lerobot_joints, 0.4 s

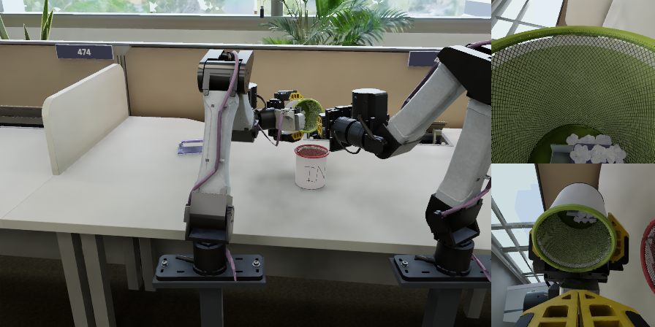R joints 33 82 27 48 7 91, 354 -25 187, 90 43 -11, -10 -5 -99, 0. L joints -9 121 64 56 56 77, 480 14 169, 41 -91 -1, -22 -9 -97, 84. Camera -703 160 536, 92 0 -40, 0 -100 0
{"right_j1.pos": 33.0, "right_j2.pos": 81.8, "right_j3.pos": 26.9, "right_j4.pos": 48.3, "right_j5.pos": 7.4, "right_j6.pos": 90.7, "right_grip.pos": 0, "left_j1.pos": -9.5, "left_j2.pos": 121.5, "left_j3.pos": 64.5, "left_j4.pos": 56.1, "left_j5.pos": 56.3, "left_j6.pos": 77.3, "left_grip.pos": 89}

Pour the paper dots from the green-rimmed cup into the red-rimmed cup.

{"right_j1.pos": 33.0, "right_j2.pos": 81.9, "right_j3.pos": 26.8, "right_j4.pos": 48.3, "right_j5.pos": 7.4, "right_j6.pos": 90.7, "right_grip.pos": 0, "left_j1.pos": -9.6, "left_j2.pos": 121.3, "left_j3.pos": 64.9, "left_j4.pos": 57.1, "left_j5.pos": 57.2, "left_j6.pos": 78.2, "left_grip.pos": 82}
